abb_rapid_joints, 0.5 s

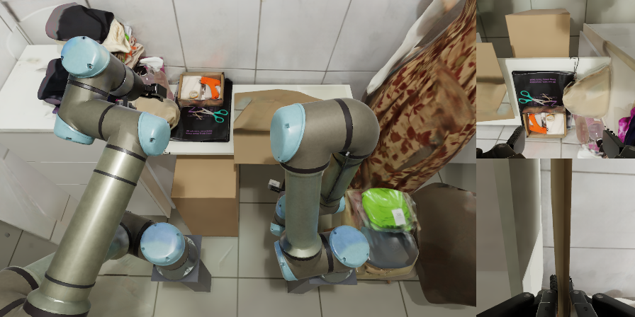R joints 101 -63 158 -96 -242 -89, 382 -188 61, 96 -29 1, -1 0 100, 10. L joints 72 -128 112 -103 -83 -15, 368 320 425, 48 -3 -87, 3 100 -1, 88. Camera -199 30 1045, 50 2 -86, 2 -100 -2
T_ROB_R: MoveAbsJ [101.0,-63.0,158.4,-96.0,-242.0,-89.2], vmax, fine, tool0;
T_ROB_R: g_MoveTo 9.9;
T_ROB_L: MoveAbsJ [71.7,-127.5,111.7,-102.8,-83.2,-14.7], vmax, fine, tool0;
T_ROB_L: g_MoveTo 87.6;

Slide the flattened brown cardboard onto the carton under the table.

T_ROB_R: MoveAbsJ [123.9,-97.5,151.0,-38.2,-218.7,-77.4], vmax, fine, tool0;
T_ROB_R: g_MoveTo 0.0;
